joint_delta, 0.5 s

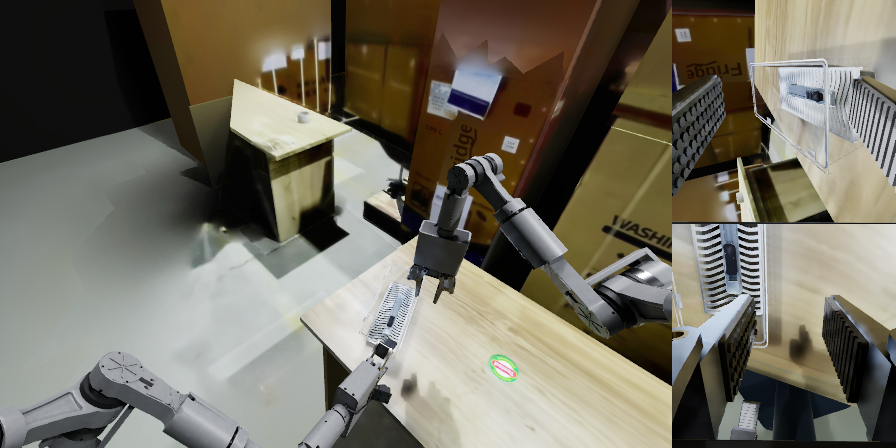R joints -48 85 81 -81 30 113 56, 543 -218 220, 0 0 -100, -42 -91 0, 36. L joints 41 107 14 -66 30 66 -26, 428 -115 140, 75 -53 -39, -31 23 -92, 63. Torso joints 232. Base. Camera 57 1 838, 77 0 -64, 1 -100 0

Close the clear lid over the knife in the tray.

done
